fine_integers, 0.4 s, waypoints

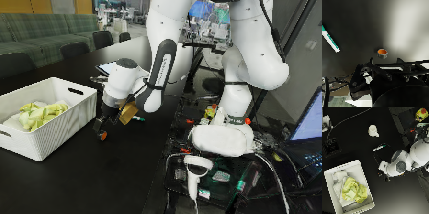R 518 179 80, 31 0 -95, 2 100 0, 88. Camera 170 660 575, 18 -83 -53, -95 -29 14
51818,17898,7951,299,28233,-8,8780

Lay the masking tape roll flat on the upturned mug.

52491,17711,2152,241,28273,-39,8780
